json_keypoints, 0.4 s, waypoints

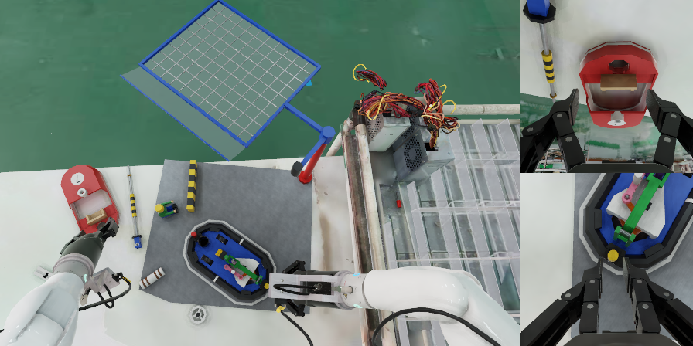R 452 -45 85, 2 50 -87, 100 -4 0, 22. L 588 424 72, 50 27 -82, -50 87 -2, 71. Camera 447 23 918, 34 -3 -94, 3 -100 4
{"right": {"points": [449.6, -104.6, 189.6, 430.8, -44.2, 85.5, 472.2, -45.7, 85.4]}, "left": {"points": [528.4, 391.4, 170.6, 565.8, 463.0, 71.0, 610.7, 384.3, 72.5]}}

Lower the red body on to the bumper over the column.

{"right": {"points": [450.1, -105.7, 189.9, 431.6, -45.8, 85.6, 472.9, -47.2, 85.6]}, "left": {"points": [534.9, 400.5, 163.7, 570.3, 473.5, 64.3, 617.7, 395.9, 65.8]}}
